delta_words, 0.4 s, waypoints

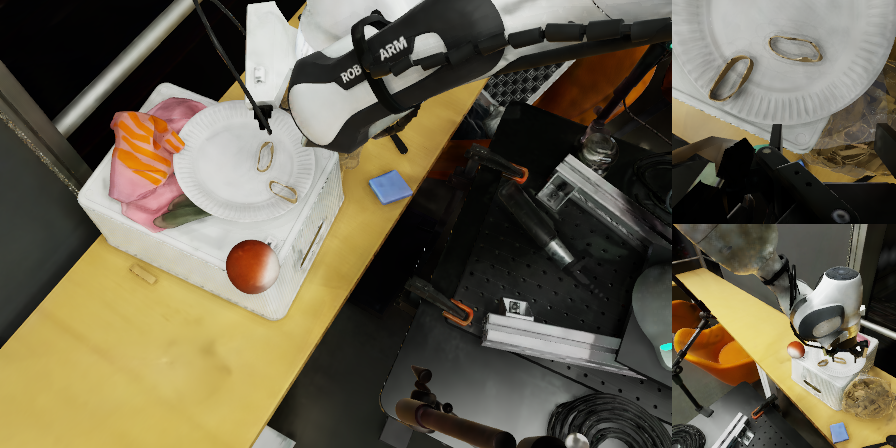R -42 680 477, -21 97 12, -4 -13 99, 70. Camera 945, 0 91 41, 100 0 0

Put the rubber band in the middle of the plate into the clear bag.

R left 43 down 13 near 8 tipnear 6 cw 11 tipleft 1
